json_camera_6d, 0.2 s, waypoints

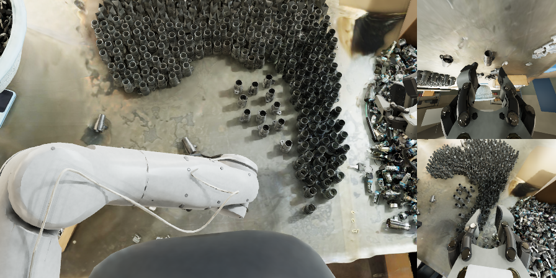R 363 -88 754, -40 -58 71, 89 -43 14, 32. L -60 121 881, -41 14 90, -32 90 -29, 40. Camera 935, 0 -31 -95
{"right": {"position": [0.363, -0.088, 0.754], "rotation": [-0.223, -0.688, -0.690, 0.891, -0.431, 0.142], "gripper": 0.032}, "left": {"position": [-0.060, 0.121, 0.881], "rotation": [0.854, 0.405, 0.328, -0.318, 0.903, -0.288], "gripper": 0.040}}

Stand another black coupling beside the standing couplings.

{"right": {"position": [0.363, -0.088, 0.754], "rotation": [-0.223, -0.689, -0.690, 0.891, -0.431, 0.142], "gripper": 0.031}, "left": {"position": [-0.060, 0.122, 0.888], "rotation": [0.844, 0.429, 0.320, -0.347, 0.894, -0.282], "gripper": 0.040}}
